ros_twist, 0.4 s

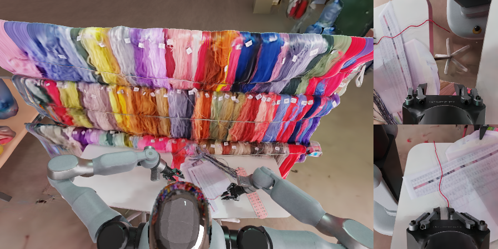R 263 -200 4, -4 53 -85, 100 7 0, 14. L 363 47 -1, 2 -50 -87, -2 87 -50, 59. Camera -94 -19 1076, 63 3 -77, 4 -100 0

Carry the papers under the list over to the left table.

right_twist: {linear: {x: 0.000, y: 0.000, z: 0.000}, angular: {x: 0.00, y: 0.00, z: 0.00}}
right_gripper: {position: 0.014}
left_twist: {linear: {x: 0.016, y: -0.001, z: -0.001}, angular: {x: -0.67, y: -0.02, z: 0.00}}
left_gripper: {position: 0.032}
